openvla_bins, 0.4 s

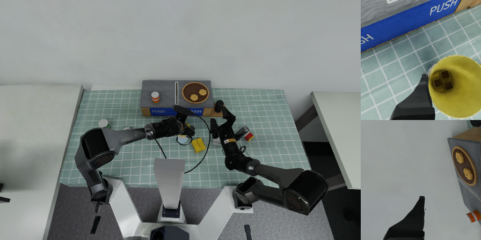R 167 -21 833, -19 -80 57, -40 60 70, 78. L 12 38 905, 21 7 98, 91 36 -22, 75. Camera 914, 2 -52 -85

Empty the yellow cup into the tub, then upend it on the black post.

128 128 128 128 128 128 195 127 109 96 128 129 126 85
